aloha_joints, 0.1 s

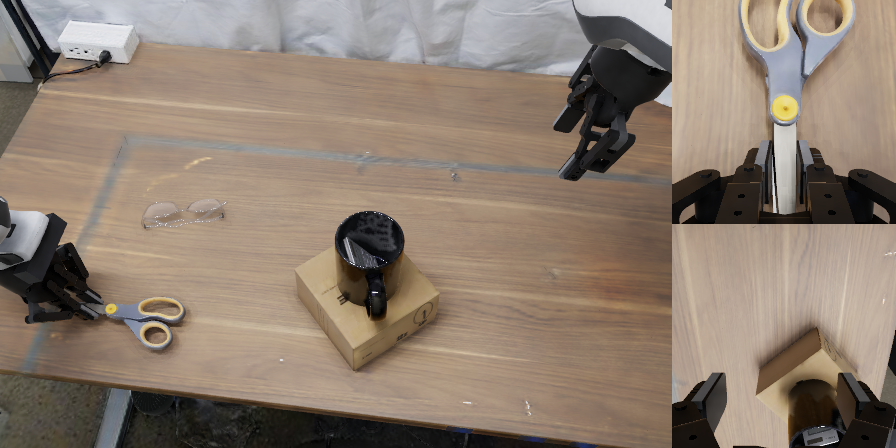R joints 9 -6 -7 -118 12 112 43, 523 -186 345, 0 20 -98, -100 0 0, 64. L joints 28 21 5 -131 -33 130 105, 410 441 36, -1 -47 -88, -100 0 1, 15. Camera 23 24 878, 56 6 -82, 11 -99 0
[0.496, 0.372, 0.092, -2.292, -0.583, 2.277, 1.840, 0.17, 0.157, -0.110, -0.115, -2.057, 0.206, 1.949, 0.751, 0.75]

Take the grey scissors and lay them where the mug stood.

[0.498, 0.397, 0.089, -2.273, -0.591, 2.282, 1.847, 0.00, 0.157, -0.110, -0.115, -2.057, 0.206, 1.949, 0.751, 0.76]
